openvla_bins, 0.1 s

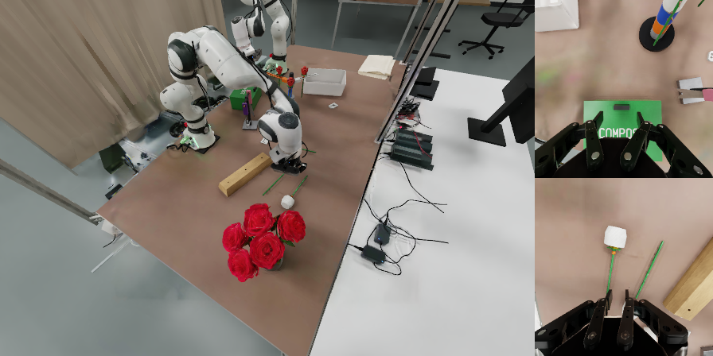R 124 -28 961, 15 48 87, -93 -22 28, 31. L -100 -700 1400, 22 62 75, -28 78 -56, 70. Camera 882, -5 -60 -80

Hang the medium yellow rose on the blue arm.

131 133 129 129 132 134 88 128 128 128 128 128 128 204
